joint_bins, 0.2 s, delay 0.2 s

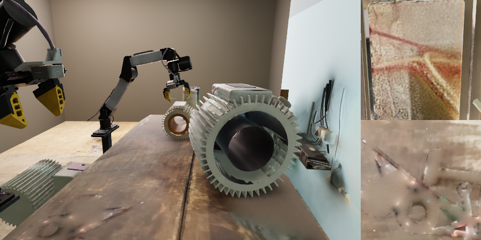R joints -13 77 97 -83 -6 -10, 275 -443 297, 46 0 -89, -2 -100 -1, 94. L joints -2 124 135 -89 14 88, 446 347 209, 20 -25 -95, -98 -1 -21, 85. Camera 619 -864 408, -13 96 -25, 99 13 0

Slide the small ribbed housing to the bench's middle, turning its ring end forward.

128 128 128 128 128 128 255 128 128 128 128 128 128 228
